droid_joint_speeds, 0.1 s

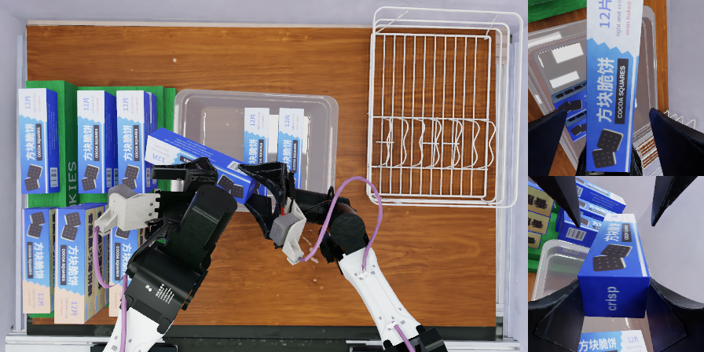R joints 26 120 68 65 -54 -21, 427 48 218, 17 98 13, 83 -21 52, 53. L joints -31 115 123 -76 -32 -106, 428 124 249, 55 27 -79, 84 -22 50, 84. Camera 452 8 971, -2 0 -100, 2 -100 0

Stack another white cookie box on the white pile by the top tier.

[0.00, 0.00, 0.00, 0.00, 0.00, 0.00, 0.84, 0.03, 0.04, -0.34, 0.35, 0.05, 0.04, 0.01]
